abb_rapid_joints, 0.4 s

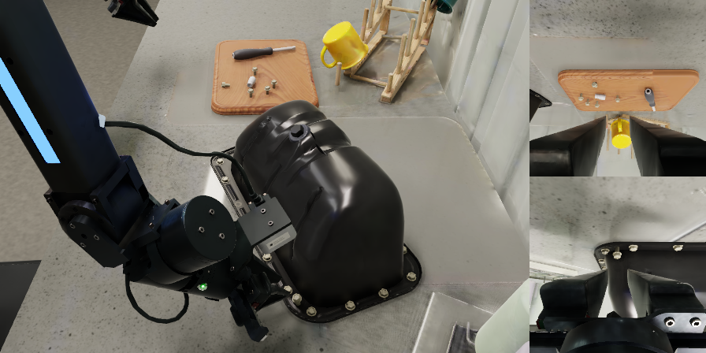R joints -22 136 61 27 -30 -29, 474 -353 51, 72 24 -65, -32 95 -1, 22. L joints -3 74 10 19 -2 -2, 279 243 143, 70 -2 -72, 4 100 0, 22. Camera 433 -729 545, 6 76 -64, 100 -7 0
T_ROB_R: MoveAbsJ [-21.5,136.4,61.2,27.5,-29.6,-28.7], vmax, fine, tool0;
T_ROB_R: g_MoveTo 22.5;
T_ROB_L: MoveAbsJ [-3.5,74.2,10.1,19.3,-1.6,-1.6], vmax, fine, tool0;
T_ROB_L: g_MoveTo 22.0;

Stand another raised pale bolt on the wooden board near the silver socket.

T_ROB_R: g_MoveTo 23.3;
T_ROB_L: MoveAbsJ [-7.2,91.4,19.6,24.1,-4.1,15.0], vmax, fine, tool0;
T_ROB_L: g_MoveTo 22.7;
